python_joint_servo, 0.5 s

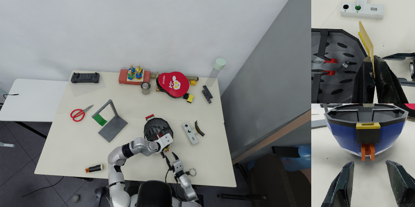R joints 13 -26 22 -26 15 4 5, 265 -70 59, 85 51 -16, 51 -86 0, 41. L joints -82 34 -41 -4 -106 75 33, 303 -48 165, 37 -59 -72, -85 -52 -1, 3. Camera 46 19 1061, 49 2 -87, 7 -100 2
right.servo_j([0.221, -0.452, 0.384, -0.449, 0.261, 0.076, 0.081])
right.gripper.move(0.041)
left.servo_j([-1.429, 0.601, -0.710, -0.065, -1.857, 1.303, 0.575])
left.gripper.move(0.003)

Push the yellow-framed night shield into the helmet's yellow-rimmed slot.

right.servo_j([0.227, -0.450, 0.390, -0.455, 0.258, 0.076, 0.081])
left.servo_j([-1.429, 0.603, -0.713, -0.067, -1.857, 1.299, 0.571])
left.gripper.move(0.000)
